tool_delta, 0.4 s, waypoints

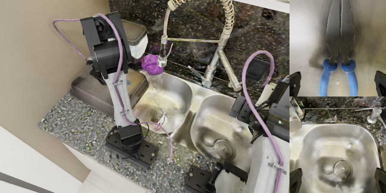R 347 518 306, 33 71 63, 89 0 -46, 89. L -164 635 559, 2 100 -4, 49 2 87, 89. Camera 876, 0 82 57, 100 0 0

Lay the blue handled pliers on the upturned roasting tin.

R500500500500500500499 L499500436499502500501
